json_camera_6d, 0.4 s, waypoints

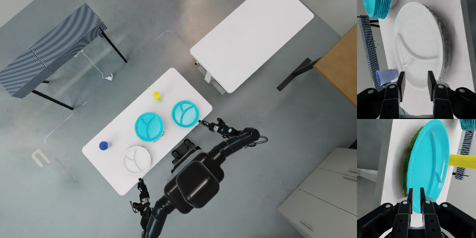R 197 23 1391, -72 -34 61, -51 -34 -79, 14. L -313 512 1282, -35 -68 64, 25 59 77, 35. Camera 1461, 0 -9 -100
{"right": {"position": [0.197, 0.023, 1.391], "rotation": [-0.478, 0.876, -0.068, -0.507, -0.338, -0.793], "gripper": 0.014}, "left": {"position": [-0.313, 0.512, 1.282], "rotation": [0.905, -0.423, 0.036, 0.247, 0.593, 0.766], "gripper": 0.035}}

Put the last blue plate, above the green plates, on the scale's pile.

{"right": {"position": [0.186, 0.017, 1.421], "rotation": [-0.478, 0.876, -0.067, -0.508, -0.338, -0.792], "gripper": 0.014}, "left": {"position": [-0.313, 0.512, 1.282], "rotation": [0.907, -0.420, 0.036, 0.244, 0.591, 0.769], "gripper": 0.036}}
